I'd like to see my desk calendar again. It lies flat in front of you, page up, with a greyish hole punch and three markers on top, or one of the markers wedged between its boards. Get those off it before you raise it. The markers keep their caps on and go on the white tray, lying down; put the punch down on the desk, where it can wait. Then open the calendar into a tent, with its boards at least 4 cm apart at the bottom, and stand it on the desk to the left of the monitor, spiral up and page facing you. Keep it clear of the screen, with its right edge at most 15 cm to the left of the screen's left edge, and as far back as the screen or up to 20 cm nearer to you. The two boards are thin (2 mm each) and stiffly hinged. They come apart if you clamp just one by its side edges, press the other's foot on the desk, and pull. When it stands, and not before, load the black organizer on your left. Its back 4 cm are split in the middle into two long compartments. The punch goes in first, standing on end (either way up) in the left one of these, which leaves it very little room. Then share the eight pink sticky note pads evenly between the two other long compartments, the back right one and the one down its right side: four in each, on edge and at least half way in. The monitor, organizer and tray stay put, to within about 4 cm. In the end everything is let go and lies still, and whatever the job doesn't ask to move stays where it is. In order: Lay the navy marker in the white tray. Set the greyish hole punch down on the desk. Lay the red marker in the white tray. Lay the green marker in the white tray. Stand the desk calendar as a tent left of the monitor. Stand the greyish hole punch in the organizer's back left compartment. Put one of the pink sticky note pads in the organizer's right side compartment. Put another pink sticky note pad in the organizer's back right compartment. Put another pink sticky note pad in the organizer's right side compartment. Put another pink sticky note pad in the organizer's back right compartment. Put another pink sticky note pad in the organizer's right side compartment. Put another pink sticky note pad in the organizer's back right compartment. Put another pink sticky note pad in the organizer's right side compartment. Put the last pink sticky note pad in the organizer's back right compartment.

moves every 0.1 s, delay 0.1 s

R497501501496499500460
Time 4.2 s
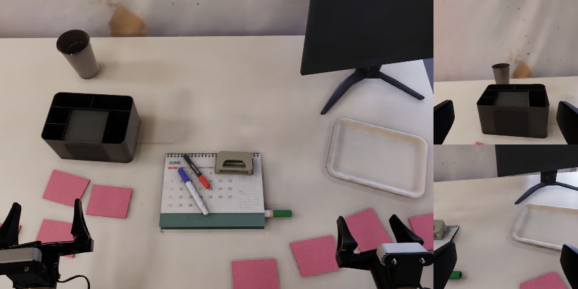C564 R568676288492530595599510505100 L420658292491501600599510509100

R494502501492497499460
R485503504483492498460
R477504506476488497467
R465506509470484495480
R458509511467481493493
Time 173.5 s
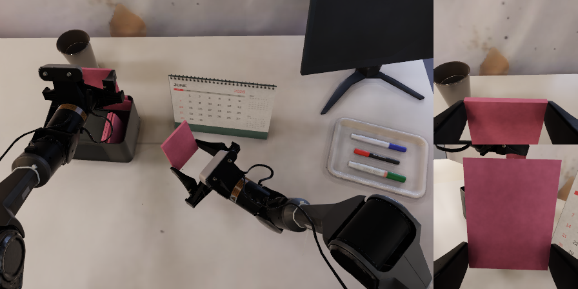C564 R478681325421517560560500580075 L430663368508533594600499492075

L500524500
L500528499
L501528499
L501530499
L501532498
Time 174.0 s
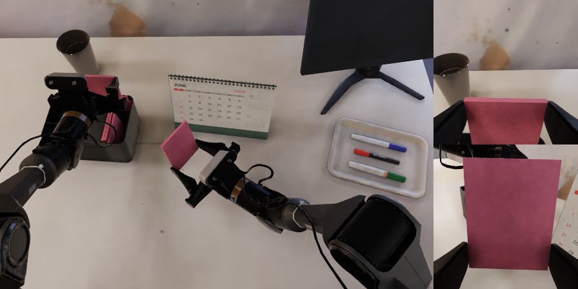C564 R478681325421517560560500580075 L429670368507533594600499492075

L501535498
L501536498
L501531498
L501526498
L501517498
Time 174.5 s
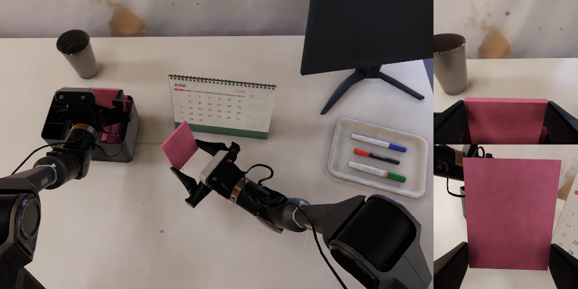C564 R478681325421517560560500580075 L429682368508533594600499492075

L501510498
L501506497
L501506497
L501506497
L501506498
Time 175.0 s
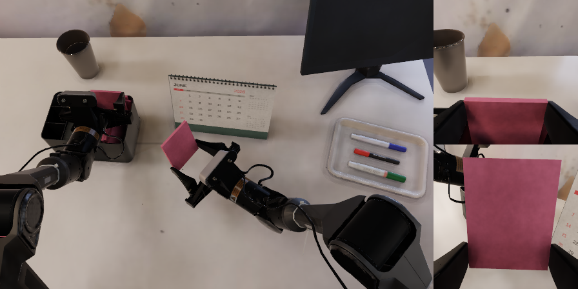C564 R478681325421517560560500580075 L429684368508532594600499492075

L501505498
L501503499
hold
hold
hold
L500501500500500500516
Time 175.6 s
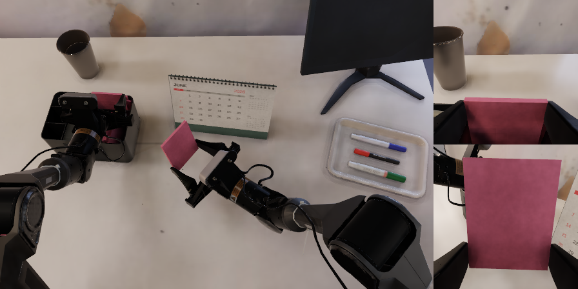C564 R478681325421517560560500580075 L430685367508533594600499492075

L500501500500501500516
L500500500500500500510
hold
hold
hold
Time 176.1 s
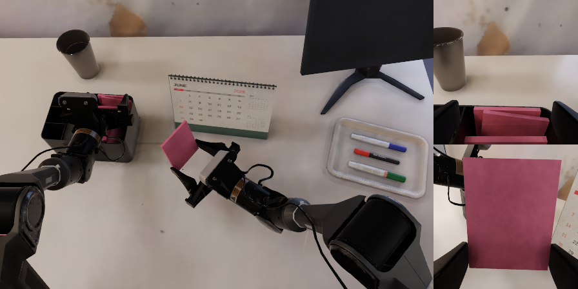C564 R478681325421517560560500580075 L430685367508532594600499492089

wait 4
L500496496
L500490493
L499476486
L500463480499500500500
L508460474494501504500
L516463470490501507500
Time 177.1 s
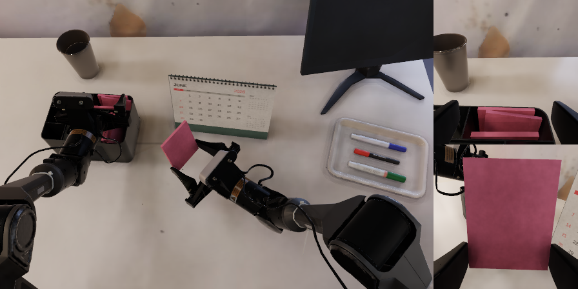C564 R478681325421517560560500580075 L430678363508534594600500492089

L526473468484504508500
L531479468480507507500
L533481469478509504500
L533480468477511503500
L534480467476515501500
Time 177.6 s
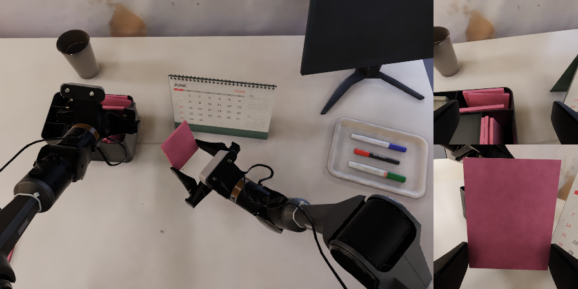C564 R478681325421517560560500580075 L441668350510556582598506483089

L536480466476518498500
L538480465476522494500
L539479465476526492500
L542480463477528490500
L543484463477528489500
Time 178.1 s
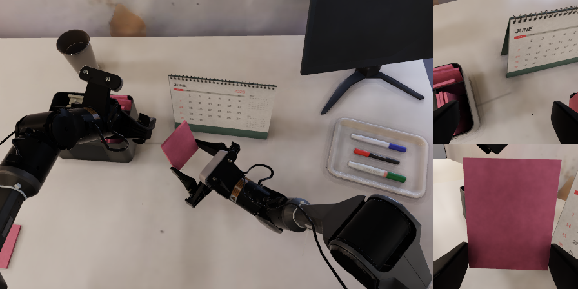C564 R478681325421517560560500580075 L456660337533578553590492456089

L541496466482519493500
L538503471488511497500
L527509480494504499500
L517512488496501499500
L506510494
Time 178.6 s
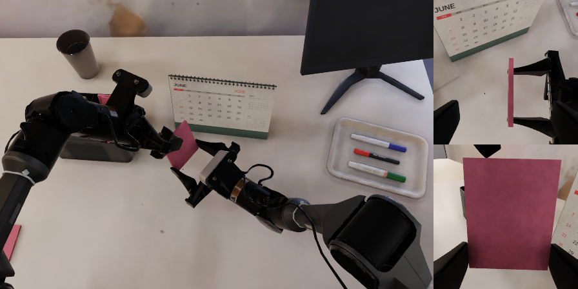C564 R478681325421517560560500580075 L470659325548583528577475442089

L502504499
hold
hold
hold
hold
L507504506501499500460
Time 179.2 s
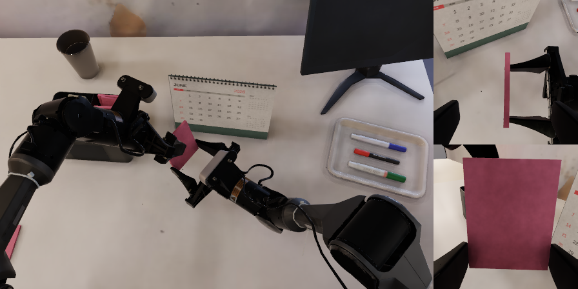C564 R478681325421517560560500580075 L471661325548583527577475442089

L513510511501499500460
L512511511500500500460
L508509510500500501460
L504503506500500501460
L502499505501500500475
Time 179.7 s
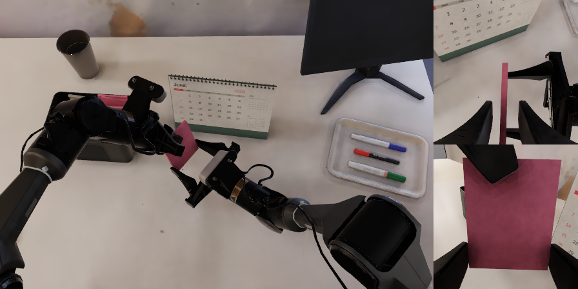C564 R478681325421517560560500580075 L475665327548584527578474443015

L500498504501500500495
L501498503
L501498503
L501498503
L501498503
L501498502
L500498502
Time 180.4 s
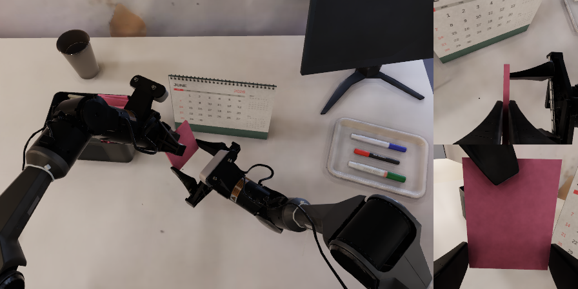C564 R478681325422517560561501579075 L475665327547584527577475442005

L500498502
L500498501
L500498501
hold
R499500499501499500516
R499500499501500500516
R500500499500500500510
L500502498
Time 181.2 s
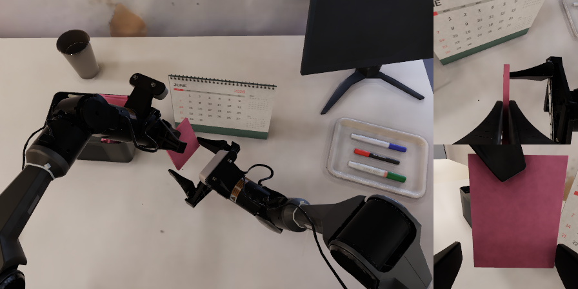C564 R478681325421517560560500580089 L476664328548583528578474443005

L500502498
L499502498
L499502499
L499502499
L500502498
R505499496 L495498502
R510498492 L490495506
R524496485499501499500 L476489513501496501496
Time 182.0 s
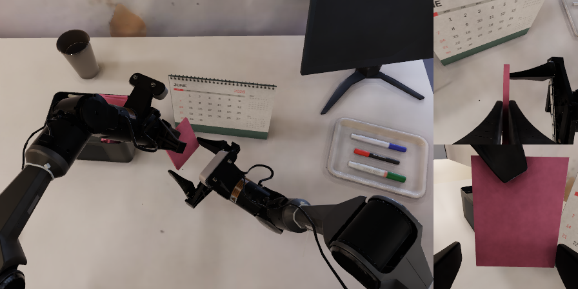C564 R478681324421517559560500580090 L476664328548583528578475443005

R536494480498501498500 L465485518503492501496
R547495483495505494500 L448485523507480502496
R553497487492508490500 L436485525510471504496
R555501492489511487500 L431485525513466504496
R556506494487512486500 L430486525513465504496
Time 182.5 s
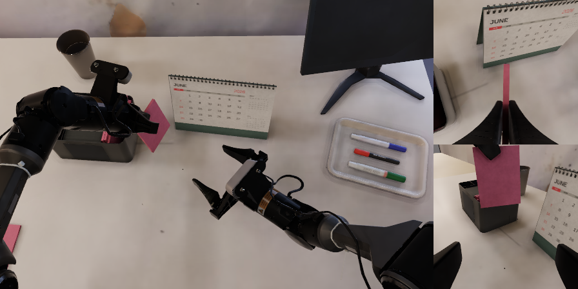C564 R494676317426523563565500576090 L457660337538581544590480460005

R545508496489510488500 L440498522511472504496
R534509497491508491500 L449508519508479503496
R519509498494504494500 L464512513506487502496
R510508499496502497500 L475512510504492502496
R506508499497501498500 L486508506502496501496
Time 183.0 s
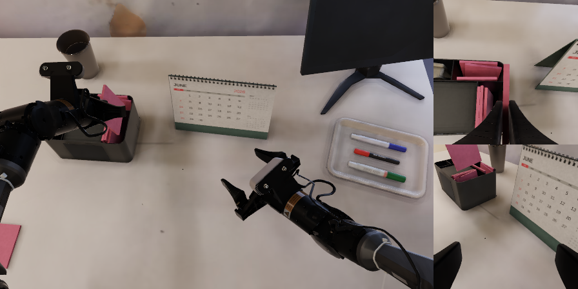C564 R508675315436537567572500569090 L437661345517576563599487490005

R504507499498501498500 L493504504
R504506500498501498500 L496502502
R504506500 L498501502
R503505500 L498501502
R502503500 L498501501
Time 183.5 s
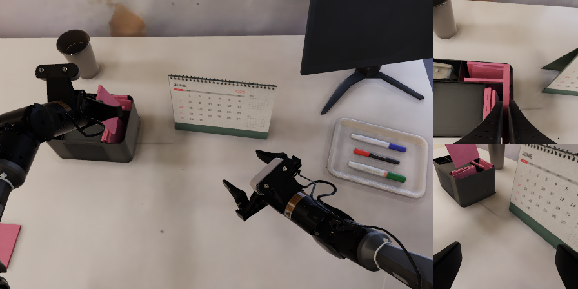C564 R509676315437539567573500569090 L435663346515575564599488491005

R501502500 L498501501
hold
hold
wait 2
L501505500
L501511499
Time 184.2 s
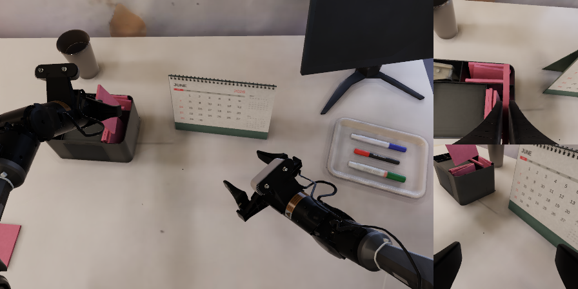C564 R509677315437540567573500568090 L434663347515575564599488492005

L501515498
L502516498
L502514497
L502512495500501501496
L502513499496501501496
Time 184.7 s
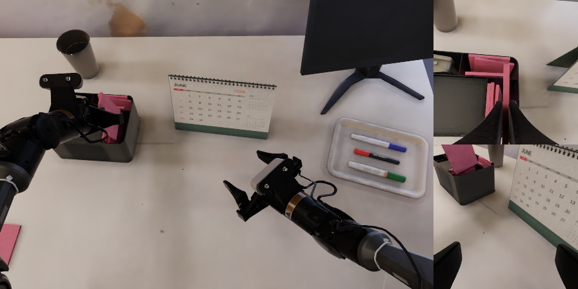C564 R509677315437540567573500568090 L433669345514576564599488493005

L502514504493501501496
L503519507491502501496
L504524508489502501496
L505528506490502501496
L505530504491502501496
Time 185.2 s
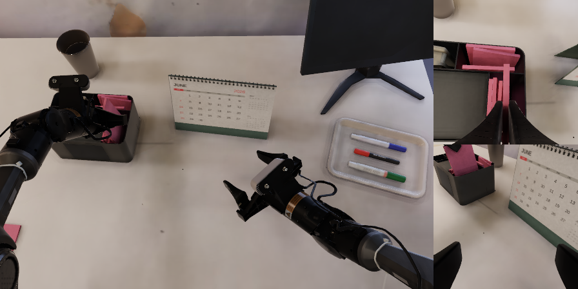C564 R509677315437540567573500568090 L433678348513581556599488493005

L504525502494502501496
L503520502497502500496
L503510502
L503503501
L502500500
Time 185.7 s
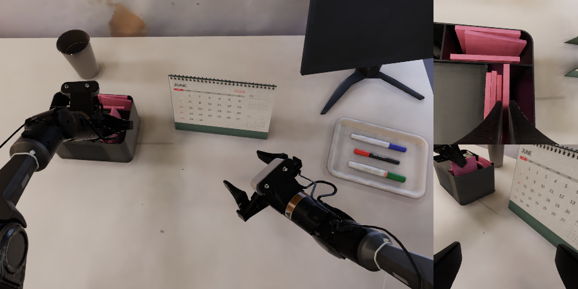C564 R509677315437540567573500568090 L434687348514585550599488493005

L502499500
L502500499
L503500499
L502500500
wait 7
L500499500500500500540
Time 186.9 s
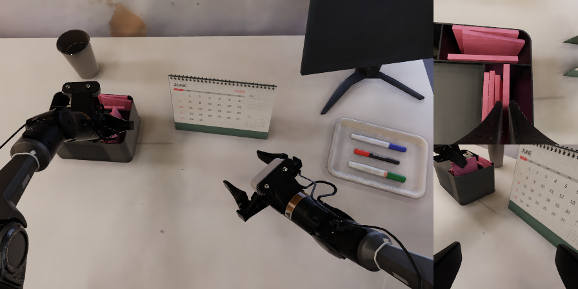C564 R509677315437540567573500568090 L434687348514585550599488492005

L500499500500500500540
L500499500500500500540
L500499500500500500540
L500500500500500500540
L500499500500500500524
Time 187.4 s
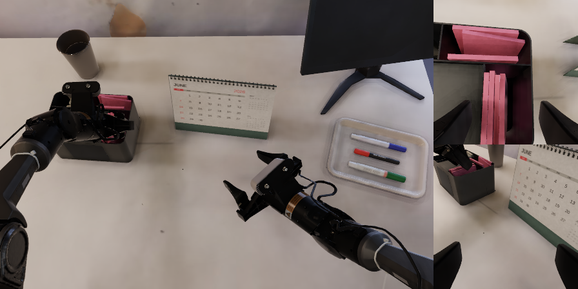C564 R509677315437540567573500568090 L434687348514585550599488492074

L500499500500500500508
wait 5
L500494497
L499488495
L493477487499501503500
L486469480499502505500
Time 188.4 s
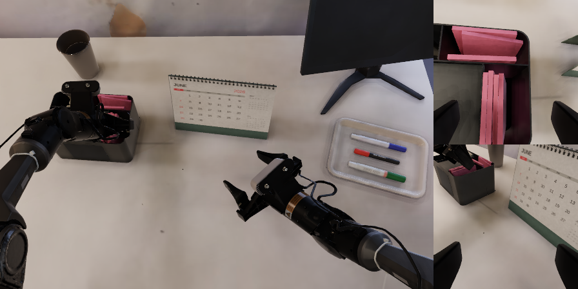C564 R509677315437540567573500568090 L435685348515585550599488492089

L467479468497505514500
L450493458494507522500
L437509449489508526500
L431518443484508527500
L431522443480504520500
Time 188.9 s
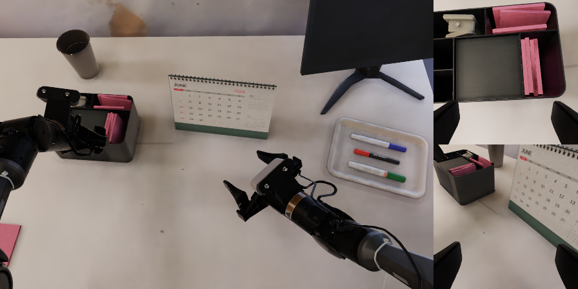C564 R509677315437540567573500568090 L419679335499589545598509484089

L433522444478501515500
L435524445475497508500
L437526445474494503500
L438529445472492497500
L438529447473491494500
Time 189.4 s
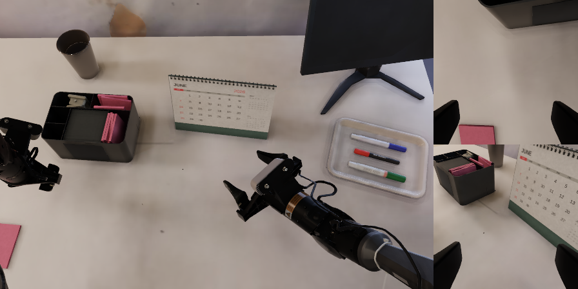C564 R509677315437540567573500568090 L391688314484597516596519482089

L445525452476491492500
L451523455479492491500
L466517465484495492500
L477512474489497494500
L489506483493499496500
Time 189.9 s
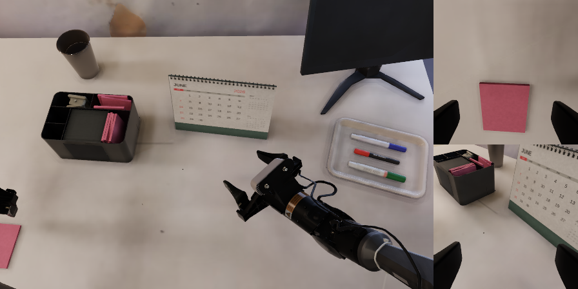C564 R509677315437540567573500568090 L370697299493599489599506490089

L496503490495500498500
L499502492497500499500
L499502493497500499500
L500503493497500499500
L500502493497500499500
L500502494
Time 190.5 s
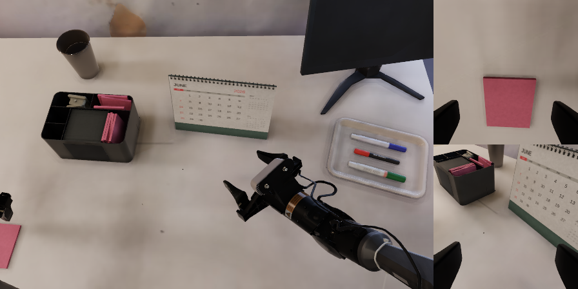C564 R509677315437540567573500568090 L368698298495599486599504490089

L500502495
L500501497
hold
hold
hold
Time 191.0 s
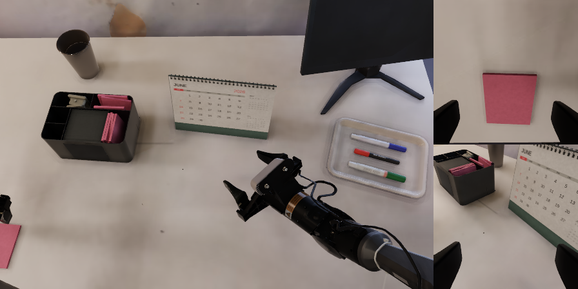C564 R509677315437540567573500568090 L368698296495599484599503490089

hold
L501506499
L501512498499500499500
L500525496498500498500
L499534496498500497500
L498533497
L498527498
L498520501
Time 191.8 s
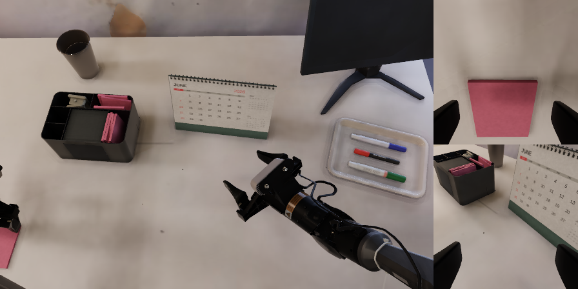C564 R509677315437540567573500568090 L369708293500598479600498491089

L497515502501500501500
L497512502
L498510502
L498507502
L498504502
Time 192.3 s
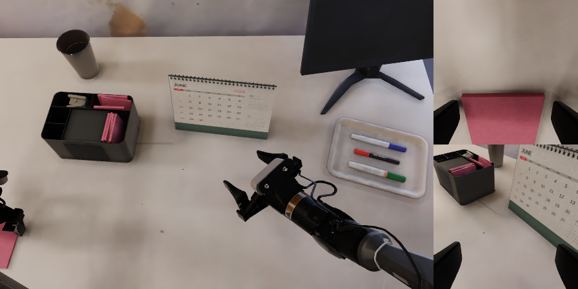C564 R509677315437540567573500568090 L369714292500598478599497490089

L498502502
L499502502
L499502502
L499501502
hold
hold
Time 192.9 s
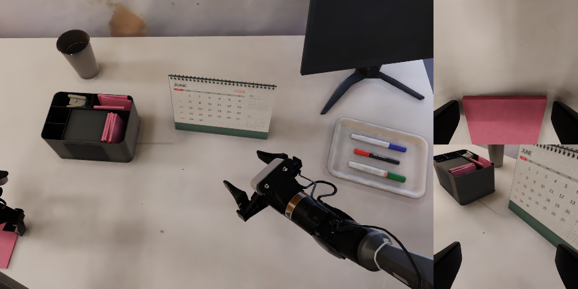C564 R509677315437540567573500568090 L369714293500598479599498490089

L500501501501500500475
L500501500501500500475
L501500499500500500487
L502500499500500499490
L502500499500500499490
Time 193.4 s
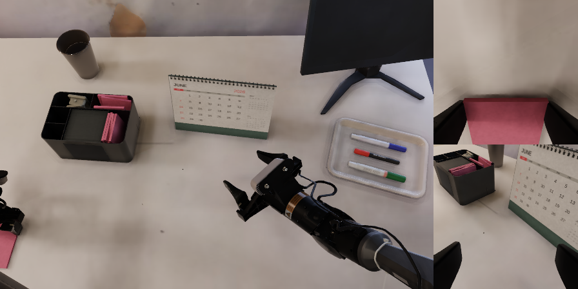C564 R509677315437540567573500568090 L368714293499598480600499490075

L501500499500500499490
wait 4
L501495500
L500489500
L502477501503498503490
L503465502507495506490
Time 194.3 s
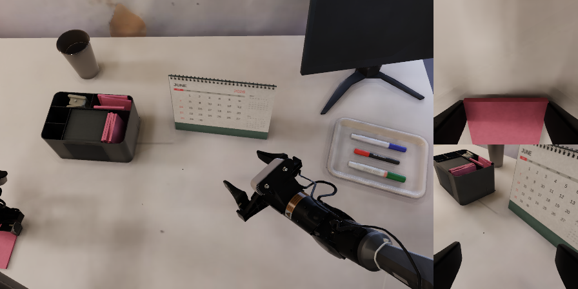C564 R509677315437540567573500568090 L368714293499598480599499490075

L506449507517489513490
L509439510526484519490
L511431514536480522490
L510425518543479524490
L513422521547481523490
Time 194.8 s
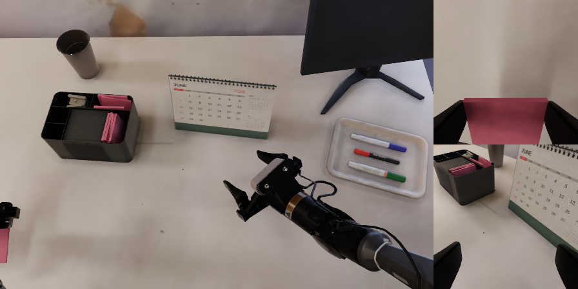C564 R509677315437540567573500568090 L372693293481598507598519510075

L515421522549484521490
L527428530550493517490
L537434537550502515490
L549447545546513511490
L557456549541520507490
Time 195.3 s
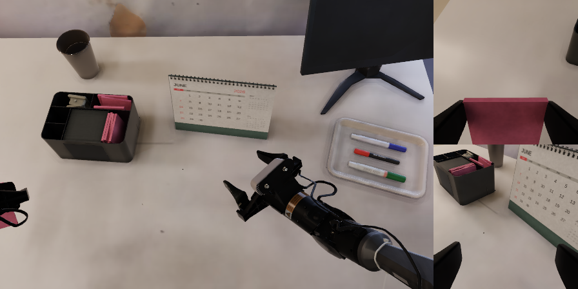C564 R509677315437540567573500568090 L384668302456568559589525537075

L563460551537524503490
L567460552535525500490
L569458552534526495490
L572458553532527490490
L566466559524525488490
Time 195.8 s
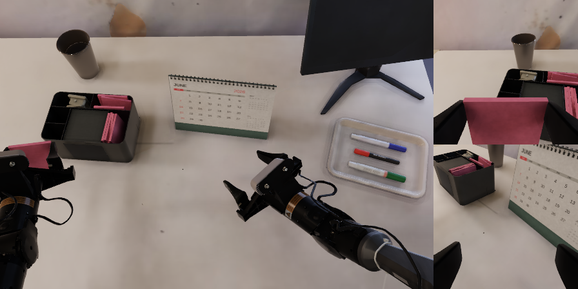C564 R509677315437540567573500568090 L409657321481532593598513516075

L558474562517522490490
L537480565510514493490
L525484567506509495490
L517487568505506497490
L514490568504505498490
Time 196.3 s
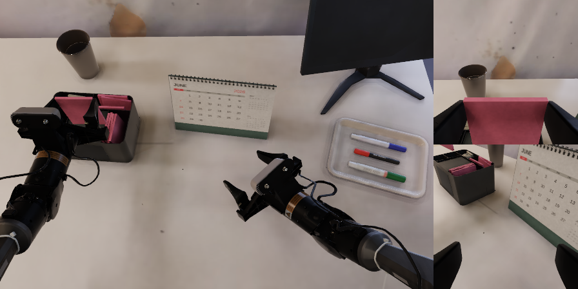C564 R509677315437540567573500568090 L426655347504522598600501496075

L512499557502504499490
L512506546501504499490
L511509529500503499490
L509508517500503499490
L509498510502502499490
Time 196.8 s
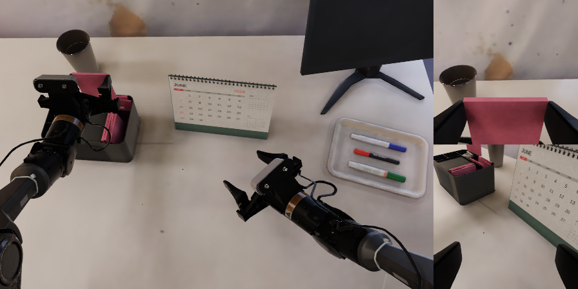C564 R509677315437540567573500568090 L427664365506527596600500494075

L508489507504502499490
L508484507505502499490
L508483507505502499490
L508483507505502499490
L508484506505502499490
L506487505504502499490
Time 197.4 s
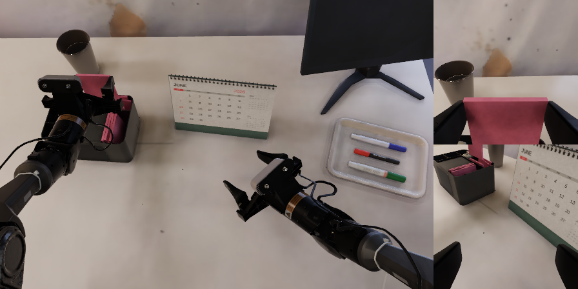C564 R509677315437540567573500568090 L428665366507528596600500493075

L504491503503501499490
L502495501
L501498500
hold
hold
